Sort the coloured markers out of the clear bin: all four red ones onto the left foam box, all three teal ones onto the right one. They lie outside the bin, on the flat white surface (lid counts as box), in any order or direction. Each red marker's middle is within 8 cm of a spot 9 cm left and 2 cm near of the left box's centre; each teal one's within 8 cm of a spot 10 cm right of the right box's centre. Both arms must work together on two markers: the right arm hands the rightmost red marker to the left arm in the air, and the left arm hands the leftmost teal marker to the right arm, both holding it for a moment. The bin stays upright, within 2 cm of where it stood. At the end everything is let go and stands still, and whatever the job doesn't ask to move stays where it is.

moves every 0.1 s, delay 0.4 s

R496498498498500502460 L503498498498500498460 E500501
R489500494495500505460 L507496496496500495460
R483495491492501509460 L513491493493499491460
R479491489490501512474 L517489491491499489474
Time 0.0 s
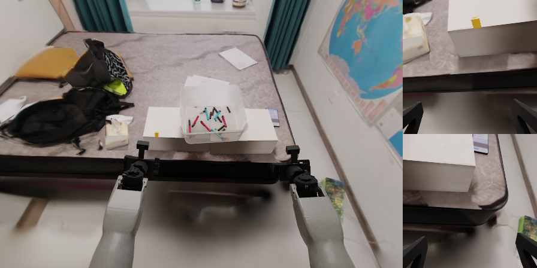C552 R595686357512561578598482499089e583656206 L444688361491563577598518497089e451655211 E500551

R472487489489501513490 L521486490490500488490
R472490485487500512500 L521487487489500489500
R480489493493500508500 L513486495494500494500
R482489487490498507500e604476512 L511485489491501494500e394471512
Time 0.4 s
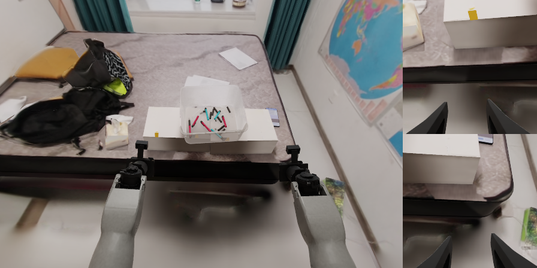C552 R593686355510567574599486499039e582656206 L445687359493568573599512498039e452656211 E500551

R483487481485499509500e608471519 L509484483487501492500e390466519
R474484475482498511500e607466527 L519481477483502490500e390459525
R465480470479497512500e600462533 L528479472480503488500e398456529
R457479464477496512500e586463535 L530476467478503489500e409456532
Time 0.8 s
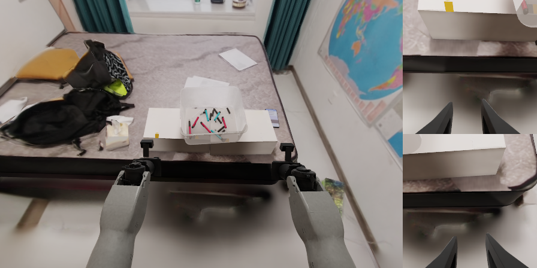C551 R581681352499575567600504498029e583652208 L454682356505575565600496497029e444651213 E500551

R456478460475496510500e572465536 L531474463477504490500e420457532
R464482464478496508500e561468533 L525478467480504493500e432460529
R463480463479495505500e567459541 L527477465481504494500e449467527
R463477464480495503500e605413575 L528475466482504496500e447461532
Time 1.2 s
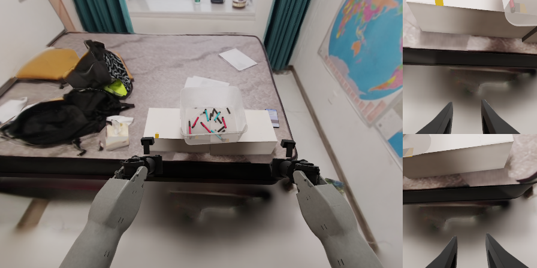C551 R577676350492579561599512497029e603647212 L459677354513580559599487497029e425646218 E500551

R466476467483496501500e611386596 L527473470485504499500e423430554
R471475467483498498500e604368610 L525472475488504501500e414405572
R476477462481500495500e594354620 L516472479490501505500e416388585
R478480456479501493500e583341627 L514472475489500507500e423374594
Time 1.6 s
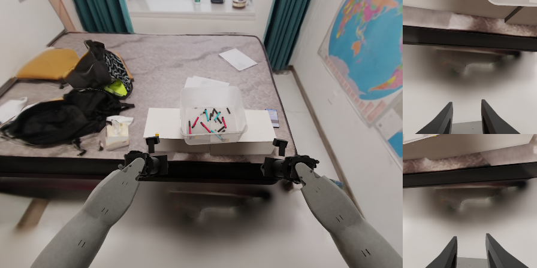C551 R564671343482586548598522498029e618640220 L468672345521587544597478497029e409637226 E500551

R481482450478503490500e571328634 L516474469487499508500e432361603
R485482447477505487500e560315640 L514474464486498510500e440348610
R492483444476507484500e548304645 L510475461485496513500e449335617
R498484443476508480500e536296644 L506474458485495516500e460324619
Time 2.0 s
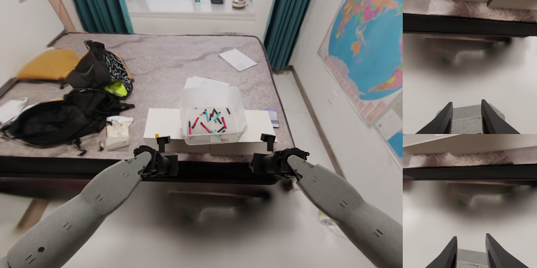C551 R552665343476586545597525505029e631629234 L479667341525590536597475493029e397626238 E500551

R505485442476510477500e527293638 L499475457485493519500e469314620
R512488442478510476500e518294633 L494477456485492521500e478310620
R524498447478513474500e514304623 L484487459486491521500e481326605
R534509451479514473500e509316613 L475498461486490522500e484343592
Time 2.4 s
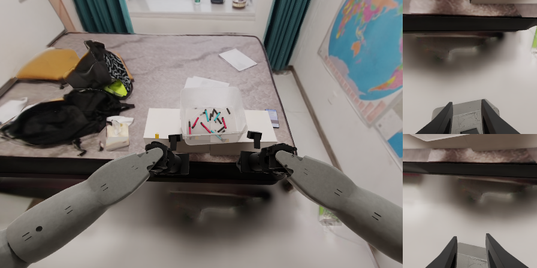C551 R539660342470586542595528511029e635619247 L489662339529590533596474488029e392616250 E500551

R540519452480515471500e502326607 L469508462487489523500e491349589
R545526456481515470500e497341597 L465514465488488524500e497359584
R549531461483516470500e493356587 L461520469490488524500e501372576
R552535467486516469500e489371578 L460524473491488524500e506385570
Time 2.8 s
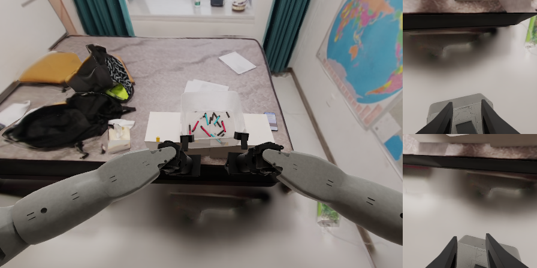C551 R527656340467587537594530514029e636610262 L498660338529591530595474486029e391607263 E500551

R553537473488514472500e486387568 L459527477493489524500e510397563
R553539480490514472500e483403558 L459529484494490521500e511417550
R551537485492513474500e481417548 L461528488496491520500e514429541
R545529490494511476500e479428538 L464522492497492518500e516438533
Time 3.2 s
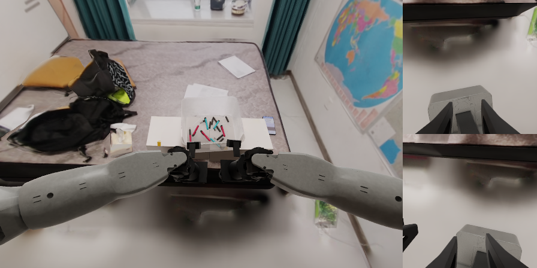C551 R522661333471591530596527512029e636601272 L501664332525593525597478488029e391599271 E500551

R534520497497509480500e477442529 L472513498499494515500e518449525
R521510503500506486500e481463519 L484504505501496509500e514468515
R504496506501501493500 L497492508501499503500
R495491501 L501491503
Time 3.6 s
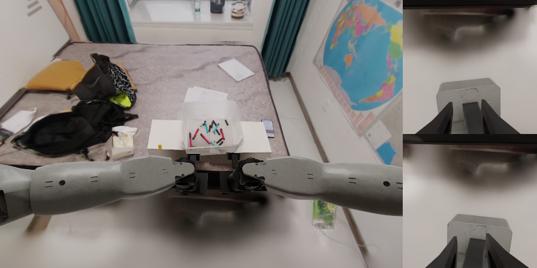C551 R525674324485596523599515503029e631591278 L495676324513597520599489492029e391591280 E500551

R499496497e501498501 L495499496e497498499
R501500497e504503500 L495501497e495503499
R500501497e505505501 L495500499e494505499
R500501498e506507501 L499499500e494508500
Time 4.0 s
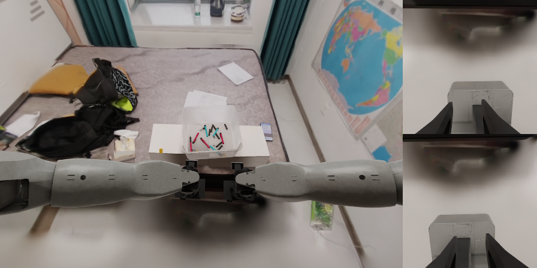C551 R534686326500598521600501497029e628586288 L493685327502598522600498497029e397586287 E500551

R500502499e507508501 Le494509500
R501502499e507508501 Le494510500
Re507508501 Le494509500
Re508507501 Le494509501
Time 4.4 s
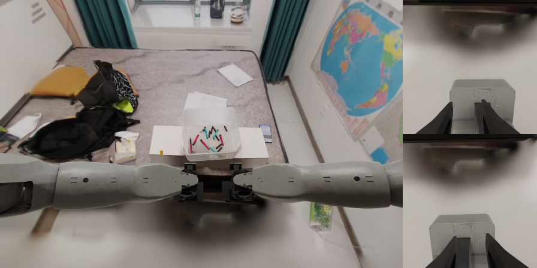C551 R535691330500598522600501498029e628590291 L492692329501598520600500498029e399590289 E500551

Re508507501 Le494509501
Re508507501 Le494509501
Re508507501 Le494509501
E500586
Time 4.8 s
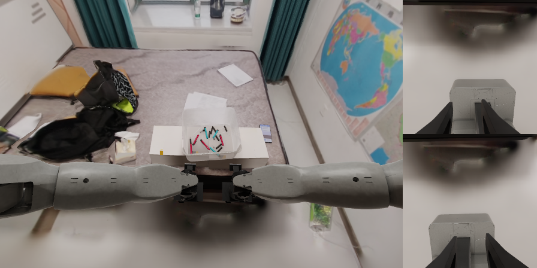C551 R535692329500598521600500498029e628590291 L492692329501598520600500498029e399591289 E500552

E500586
E500540
hold
hold
hold
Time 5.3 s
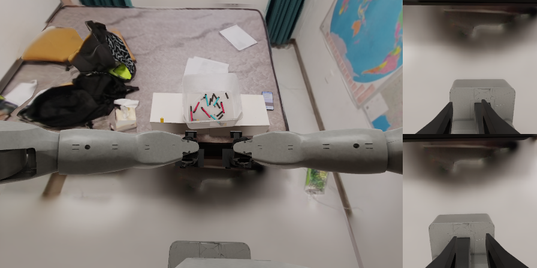C561 R530697321501598521600500497029e623596281 L488698321501598520600500497029e395596281 E500561

B505500499
B510500499
B515500500
B518499500
B520499500
B520499500
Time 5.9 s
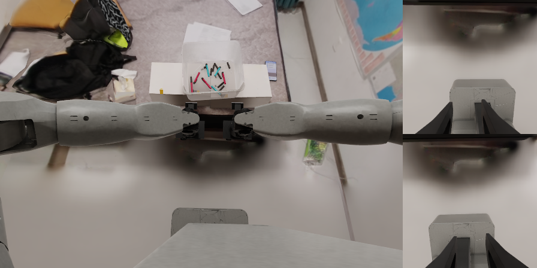C568 R534688328501598521600500497029e627587290 L492689328501598520600500497029e399587289 E500568

B520499500
B520498500
B520498500
B520498500
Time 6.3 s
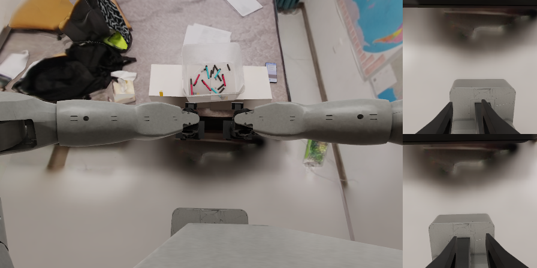C569 R531690324501598521600500496029e624589284 L489691324501598520600500496029e396589285 E500568

B520498501
B520498500
B520498500
B520498500
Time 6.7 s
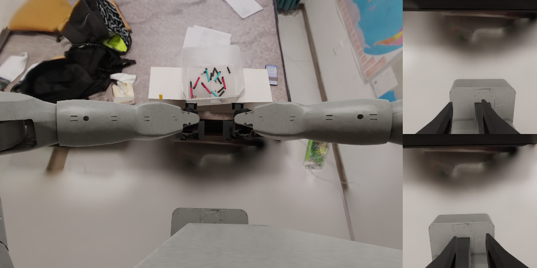C568 R530687326500598521600500498029e623586288 L488688325501598520600500499029e395586284 E500568

B520498500
B520498500
B520498500
B520498500
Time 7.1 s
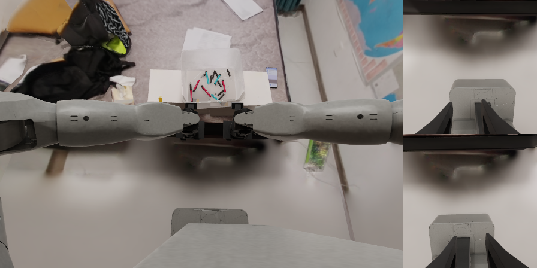C568 R531691326500598521600500497029e624590287 L489692326501598520600500497029e396590286 E500568

B520498500
B520498500
B520498501
B520498501
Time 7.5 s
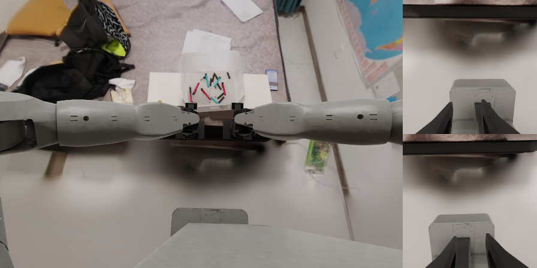C569 R532688323500598521600500497029e625587285 L490689323501598520600500498029e397587283 E500568

B520498500
B520498500
B520498500
B520498500
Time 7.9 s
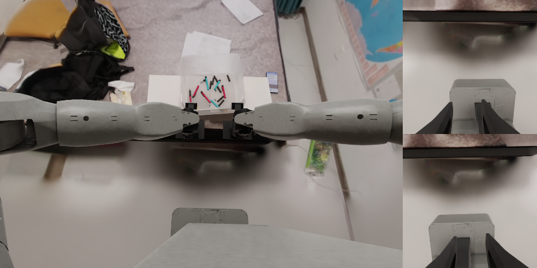C568 R532687326501598521600500497029e625585287 L490687326501598520600500497029e396586286 E500568

B520498500
B520497500
B520497500
B520497501
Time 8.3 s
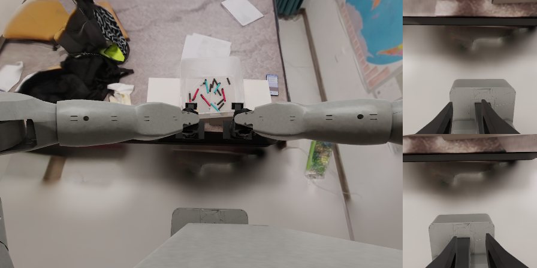C569 R533690323501598521600500497029e626588284 L491690323501598520600500497029e397589284 E500568

B520498501
B520498500
B520498500
B520498501
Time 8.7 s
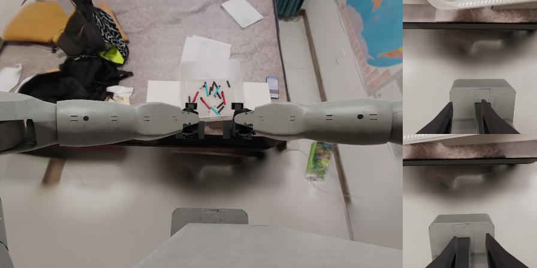C568 R532689324501598521600500496029e624587285 L490689325501598520600500496029e396588286 E500568

B520498500
B520498500
B520498501
B520498501
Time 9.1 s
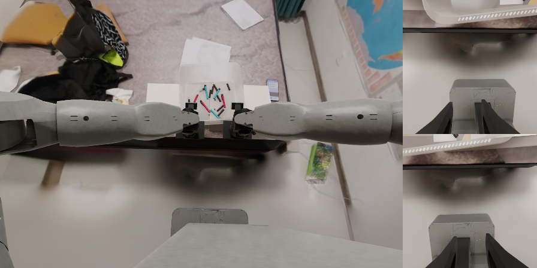C568 R538690324500598521600500497029e631589286 L496691324501598520600500497029e403589284 E500568

B520498500
B520498500
B520498500
B520498500
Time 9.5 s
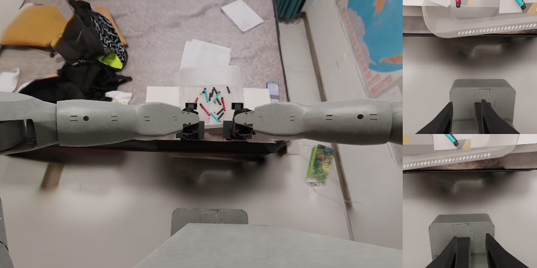C568 R532693324501598521600500497029e625591285 L490693325501598520600500497029e396592285 E500568

B520498501
B520498501
B520498500
B520498500
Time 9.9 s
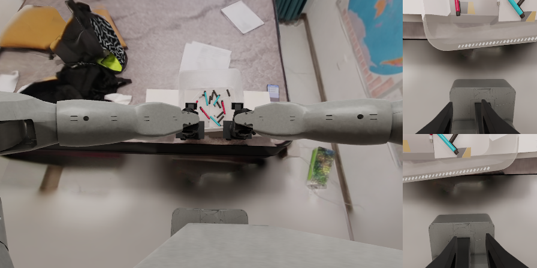C569 R533690326501598521600500497029e626588287 L491690326501598520600500497029e398589286 E500568

B520498501
B520498501
B520497500
B520497500
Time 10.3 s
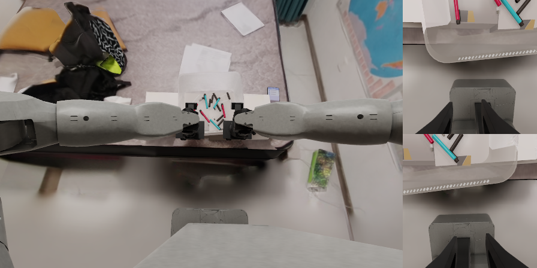C569 R532691320501598521600500497029e625590281 L490692320501598520600500497029e397590280 E500568

B520497500
B520498500
B520498501
B520498501
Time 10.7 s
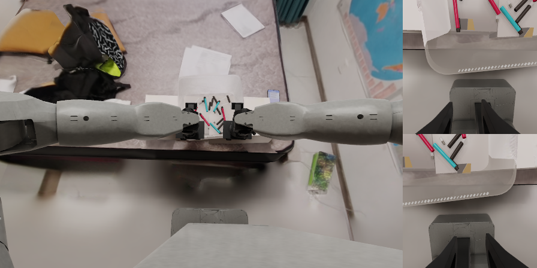C569 R536691327500598521600500497029e629590289 L494692327501598520600500498029e401590287 E500568

B520498500
B520498500
B520498501
B520498500
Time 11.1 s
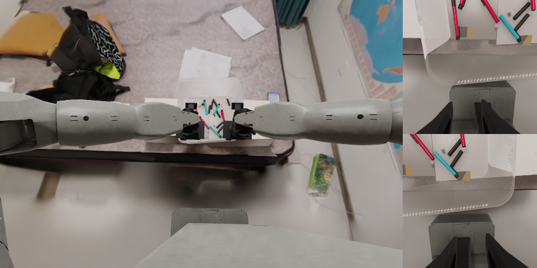C569 R534690324500598521600500498029e627589286 L491691323501598520600500498029e399589283 E500568

B520498500
B520498501
B520498501
B520498500
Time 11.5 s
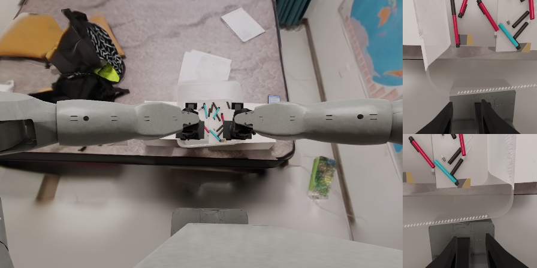C569 R534690324501598521600500497029e627588286 L492690324501598520600500497029e398589285 E500568

B520498500
B520498501
B520498501
B520498500
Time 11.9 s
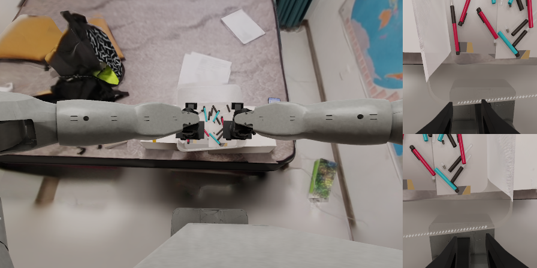C568 R534690324500598521600500497029e627589286 L492691324501598520600500497029e398589284 E500568

B520498500
B520498500
B520498501
B520497501
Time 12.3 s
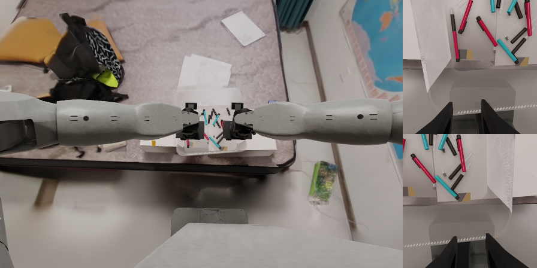C568 R536684330500598521600500497029e629583291 L494685329501598520600500498029e401583289 E500568

B520497500
B520497500
B520498500
B520498500
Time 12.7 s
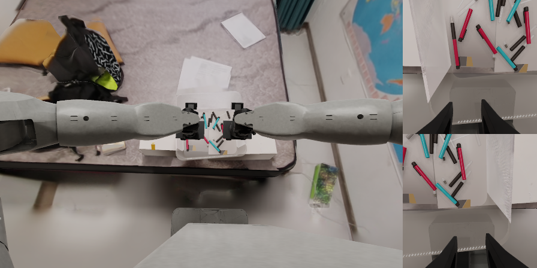C569 R529688324500598521600500498029e621587285 L486689323501598520600500498029e393587283 E500568

B520498501
B520498501
B520498500
B520498500
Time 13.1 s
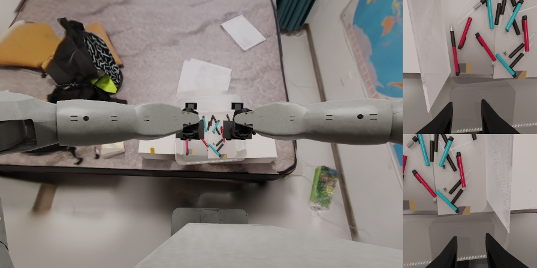C568 R537688327501598521600500496029e630587288 L495689327501598520600500497029e402587288 E500568

B520498500
B520498501
B520498501
B520498500
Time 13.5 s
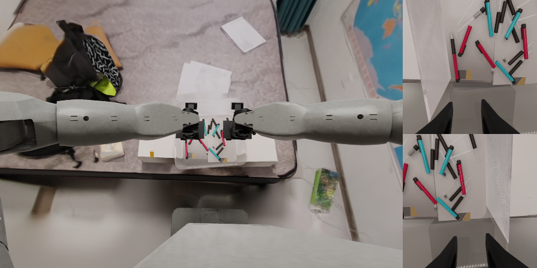C568 R534690325501598521600500497029e626589286 L491691325501598520600500497029e398589285 E500568

B520498500
B520498500
B520498500
B520498501
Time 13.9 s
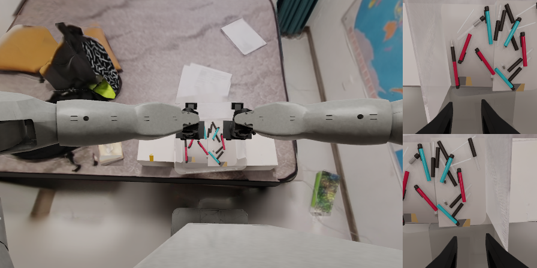C569 R540690327501598521600500497029e632589288 L498691327501598520600500497029e404589287 E500568

B520498501
B520498500
B520498500
B515498500
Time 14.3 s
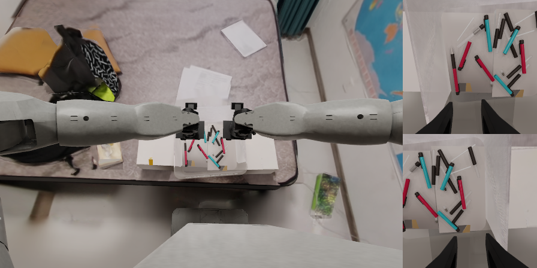C568 R531690326501598521600500497029e623589287 L488691326501598520600500497029e395589286 E500568

B510498500
B506498500
hold
hold
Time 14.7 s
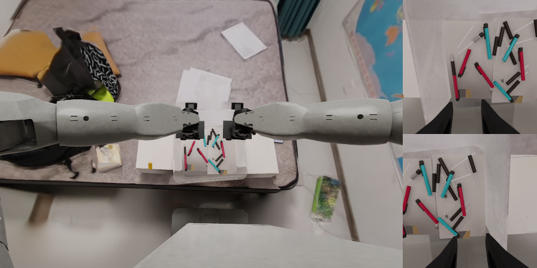C569 R535688326500598521600500497029e627587287 L492689325501598520600500498029e399587285 E500568

hold
hold
L499506500501503500500
L499512501501505500500
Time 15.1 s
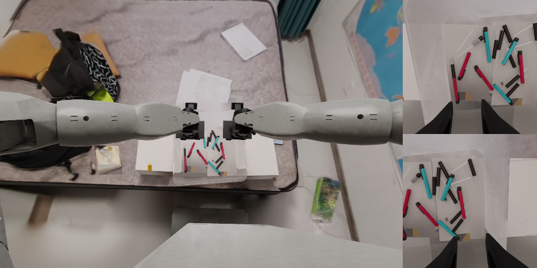C569 R532689323500598521600500498029e625588286 L489690323501598520600500498029e397588282 E500568

L497525499500509501500e502522486
L497533498499512502500e504531481
L496543494498513502500e506533480
L493549488498513503500
L496538490498511502500
L499530496499510502500e508523486
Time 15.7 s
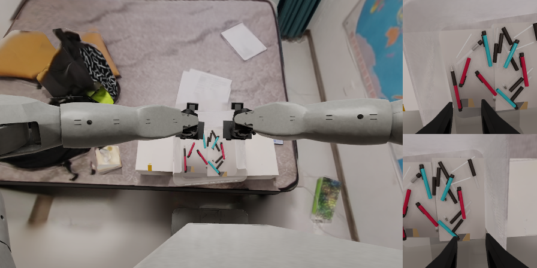C569 R532689323500598521600500498029e625588286 L489693325502597522600500492029e397590281 E500568

L501527505501509501500e509527482
L499533499500508501500e510528480
L495531484497505502500
L498523485497501500500
